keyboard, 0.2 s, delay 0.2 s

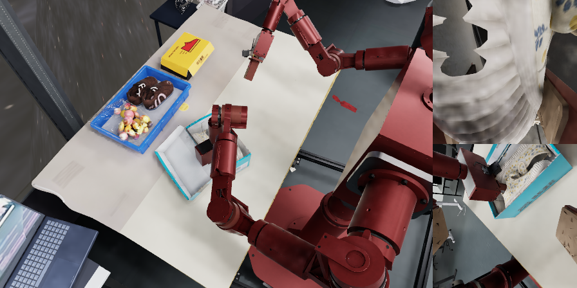R 107 796 767, -37 66 -65, 1 71 71, 74. L -4 1014 553, 1 100 -1, 83 0 55, 35. Camera 1062, 0 85 53, 100 1 0

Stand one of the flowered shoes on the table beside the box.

L> d1 r30 s1 x35
